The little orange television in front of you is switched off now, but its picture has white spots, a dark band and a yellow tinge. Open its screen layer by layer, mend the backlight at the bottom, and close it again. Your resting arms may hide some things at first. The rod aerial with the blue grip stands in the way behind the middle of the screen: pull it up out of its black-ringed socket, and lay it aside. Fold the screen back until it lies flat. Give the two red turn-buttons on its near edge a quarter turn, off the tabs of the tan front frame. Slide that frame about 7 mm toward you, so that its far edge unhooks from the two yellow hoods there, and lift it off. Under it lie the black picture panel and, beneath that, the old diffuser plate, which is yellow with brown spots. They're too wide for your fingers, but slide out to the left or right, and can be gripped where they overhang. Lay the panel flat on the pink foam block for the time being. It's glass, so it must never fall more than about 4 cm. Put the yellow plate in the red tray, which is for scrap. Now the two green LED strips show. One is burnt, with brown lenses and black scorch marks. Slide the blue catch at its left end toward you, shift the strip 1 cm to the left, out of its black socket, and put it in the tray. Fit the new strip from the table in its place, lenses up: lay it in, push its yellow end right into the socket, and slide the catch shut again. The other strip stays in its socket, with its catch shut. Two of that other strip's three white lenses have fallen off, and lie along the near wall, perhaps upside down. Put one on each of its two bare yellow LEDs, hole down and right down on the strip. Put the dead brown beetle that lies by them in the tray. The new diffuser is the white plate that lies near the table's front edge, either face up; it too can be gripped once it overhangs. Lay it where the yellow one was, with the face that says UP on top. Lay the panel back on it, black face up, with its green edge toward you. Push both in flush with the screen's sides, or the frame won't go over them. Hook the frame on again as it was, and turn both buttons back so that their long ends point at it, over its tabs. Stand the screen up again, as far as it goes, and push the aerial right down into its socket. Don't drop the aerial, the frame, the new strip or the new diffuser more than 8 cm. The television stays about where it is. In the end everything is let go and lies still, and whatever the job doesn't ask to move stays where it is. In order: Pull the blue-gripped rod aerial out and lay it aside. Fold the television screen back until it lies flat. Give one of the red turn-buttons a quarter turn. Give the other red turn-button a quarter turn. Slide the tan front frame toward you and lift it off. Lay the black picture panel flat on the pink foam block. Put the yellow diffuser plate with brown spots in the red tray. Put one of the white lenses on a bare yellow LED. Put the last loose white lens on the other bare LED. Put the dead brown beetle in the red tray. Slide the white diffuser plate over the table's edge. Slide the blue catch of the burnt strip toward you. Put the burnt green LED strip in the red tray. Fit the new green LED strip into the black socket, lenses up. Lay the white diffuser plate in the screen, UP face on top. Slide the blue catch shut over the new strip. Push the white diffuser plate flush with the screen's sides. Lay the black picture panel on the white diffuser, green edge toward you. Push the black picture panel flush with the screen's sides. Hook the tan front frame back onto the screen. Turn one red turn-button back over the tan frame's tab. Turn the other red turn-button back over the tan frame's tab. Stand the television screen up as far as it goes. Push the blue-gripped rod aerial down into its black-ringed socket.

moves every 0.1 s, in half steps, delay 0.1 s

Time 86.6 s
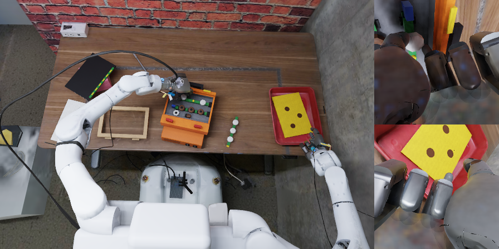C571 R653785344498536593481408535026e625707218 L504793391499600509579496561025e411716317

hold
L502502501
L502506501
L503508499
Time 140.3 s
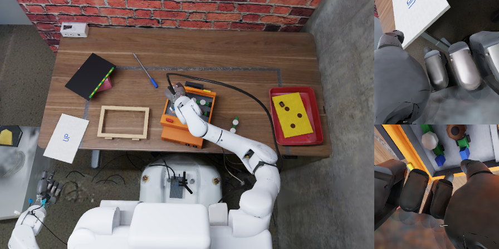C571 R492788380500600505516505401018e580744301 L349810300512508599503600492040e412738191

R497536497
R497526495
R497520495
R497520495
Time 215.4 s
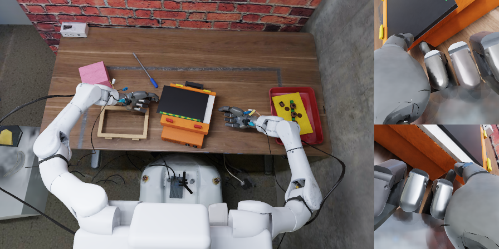C571 R546797375407500536500400500001e613740267 L472793389600507500493600497000e394719304

R473508500 L495516503503500490506
R488498505 L499516504503500490505
R493500502 L499518502503500490505
R489500501 L509514499
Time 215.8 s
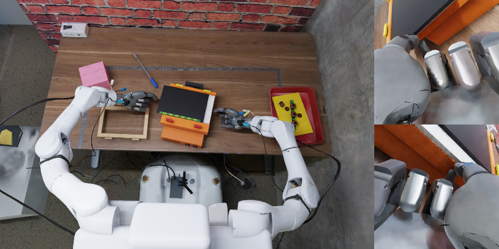C571 R543798375406501535500400501001e612741268 L472794390600501499499600499000e395720303

R489500501 L517512493
R494500500 L524506491
L526502492
L528502492
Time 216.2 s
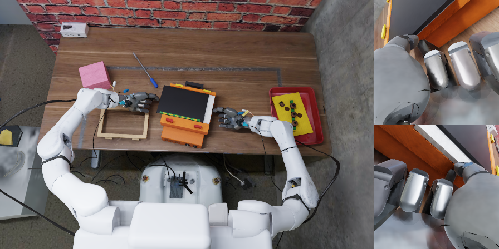C571 R542798375406500535500400501001e612742268 L475796390600500500500600500001e396722303

L528502492
L528502492
L526502492
L521502494
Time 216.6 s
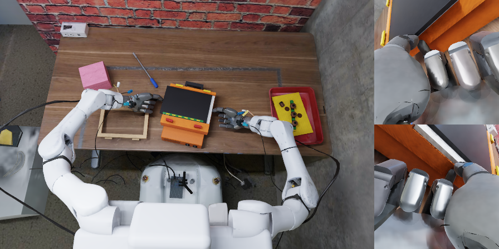C571 R541798375406500535500400501001e612742268 L480796389600500500500600500001e396723303

L515502494
L510502495
L509504497
L507504498
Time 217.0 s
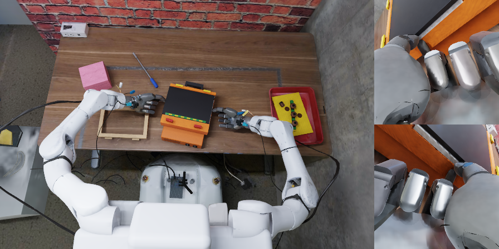C571 R541798375406500535500400501001e611742268 L482795388600499500501600500001e396723303

L503504497
R518500497 L483504501
R536500493 L467502504
R561490501501502498540 L458494507499500502528
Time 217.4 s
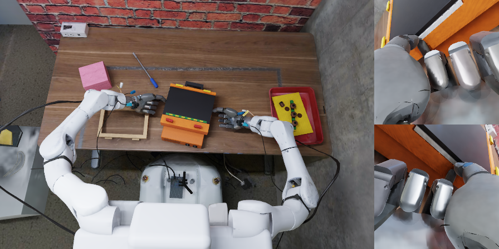C571 R542797374406499535501400500001e612741268 L482795388600499499501600500001e396723303

R571480508499504497540 L460486508499500502528
R567476513499504497540 L466482508499500502515
R539482510500502500540 L477492505
R533484509502502501540 L482492503
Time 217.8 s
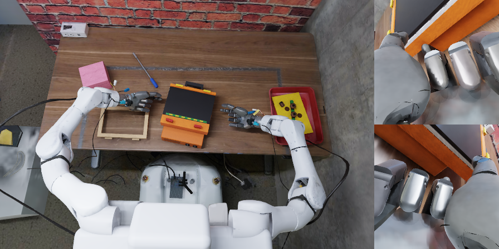C571 R554794375407500536500400501057e615737267 L475793389600499499501600500027e395721303

R534486507500502500527 L483492501
R537486508499504497512 L482490503
R529486507 L487490502
R525486508 L487492502
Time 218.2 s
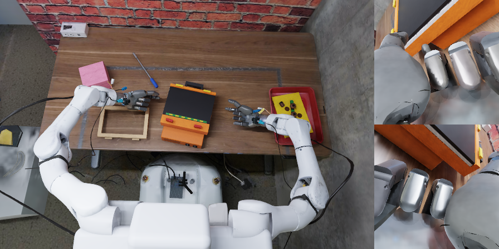C571 R559792376407500537500400501091e617734268 L473790390600500499500600500028e394719303

R521488507 L489494501
R519490506 L491496501
R518494504 L489496501
R518494504 L489496501
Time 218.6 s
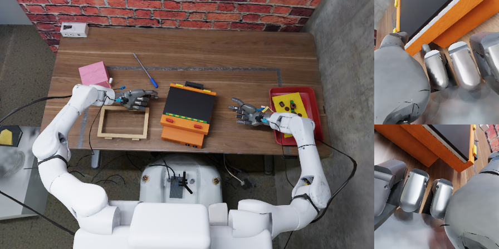C571 R562790377407500538500400501091e617733268 L472789390600500499500600500028e394718303

R516494503 L489496501
R512496502 L494498500
R506498500e507488498 L496500501
hold
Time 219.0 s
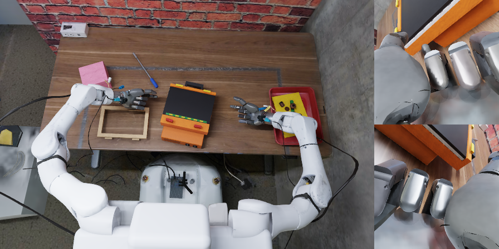C571 R564789378407500538500400501091e618732269 L470788390600500499500600500028e393718303

hold
hold
R501496503
hold
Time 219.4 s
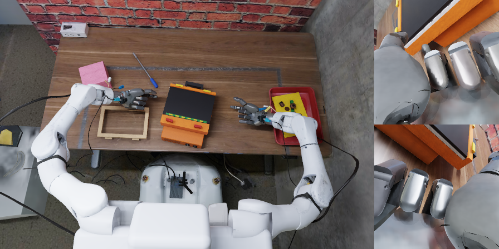C571 R565789378407500538500400501091e618731269 L470788390600500499500600499028e393718303

hold
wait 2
L488484486512508508500
L478466472525516514500
L473458466532518519500
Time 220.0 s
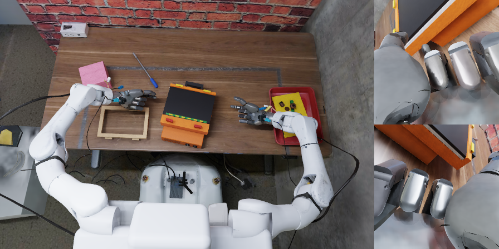C571 R565789378407500538500400501091e618730269 L468786388600506494495600507028e390715300

L474460464532518519500
L474470462530520518500
L473478462530520518500
L475484460530520518500
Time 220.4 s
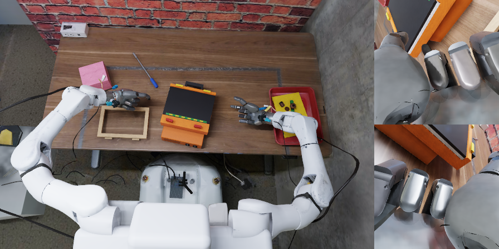C571 R565789378407500538500400501091e618730269 L462780382596522484484594531028e381709290

L476490458528520517500
L476498457528520517500
L476504457528520517500
L476510457528520517500
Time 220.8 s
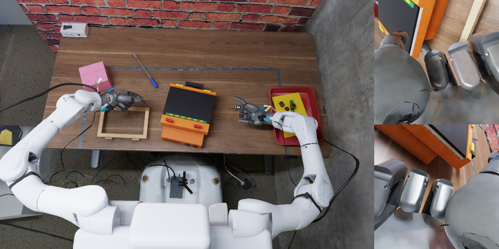C571 R565789378407500538500400501091e618730269 L457778375589539477478582553028e376705281

L474512456528518517500
L474516456528518517500
L475520454527520519500
L477526455526518517500
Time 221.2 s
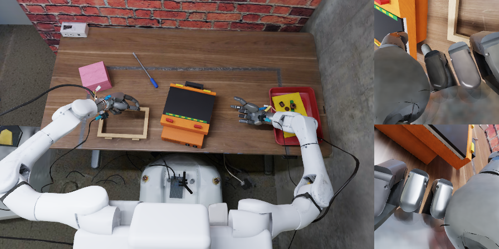C571 R565789378407500538500400501091e618730269 L451780369580555476476566571028e373703272

L473532447529522520500e496532421
L465538440536526524500e495528412
L461542433541528528500e494514408
L456546427545530529500e495528393
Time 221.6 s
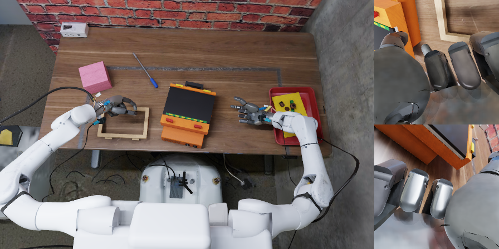C571 R565789378407500538500400501091e618730269 L448783365573564477477554581028e372707263

L451550423548532533500e497544379
L447552418550534533500e500558370
L443554416548532533500e505560367
L453542432529518522500e507548395
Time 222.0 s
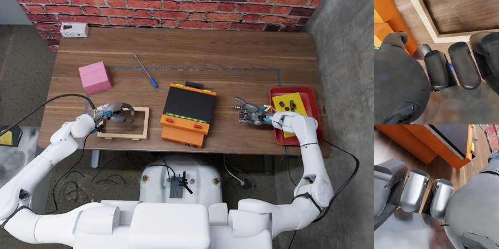C571 R565789378407500538500400501091e618730269 L442789358556582486487525596028e373713251

L467536445515510511500
L483520469518512510500
L488518473517512507500
L492514480509506505500e510522470
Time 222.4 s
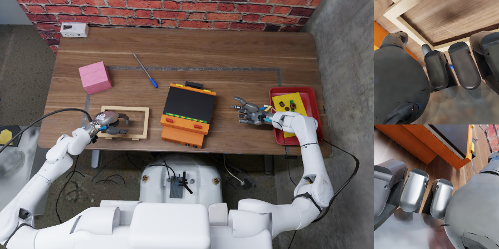C571 R565789378407500538500400501091e618730269 L438794350548587492493513599028e374718239

L492510485507504504500e509522471
L495504490510504503500
L497504489510506503500
L496508486508506502500
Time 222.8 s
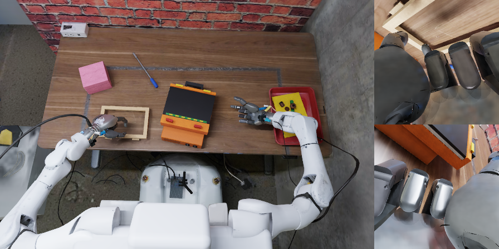C571 R565789378407500538500400501091e618730269 L435796348544590496496506600028e375721234

L494510485507506504500
L492510487509504505500
L495508488505504504500
L499504491
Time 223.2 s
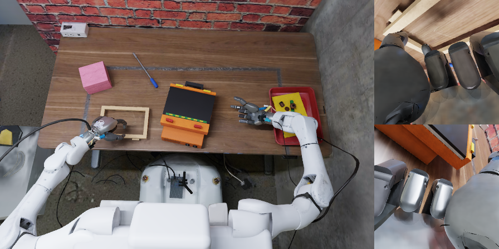C571 R565789378407500538500400501091e618730269 L434798346541591500500500600028e375721232

hold
hold
L503502497
L503502497
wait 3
L490520497
L480540496501502498500
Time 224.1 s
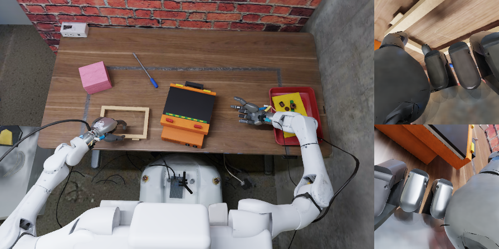C571 R565789378407500538500400501091e618730269 L434798345541591500501500600028e375721232

L473552498
L473552500
L483538501
L491528501
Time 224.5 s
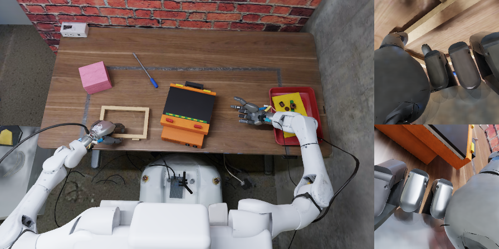C571 R565789378407500538500400501091e618730269 L429808344541591499501500600028e375723234

L497518503
L499516504
L499514502
L501514503
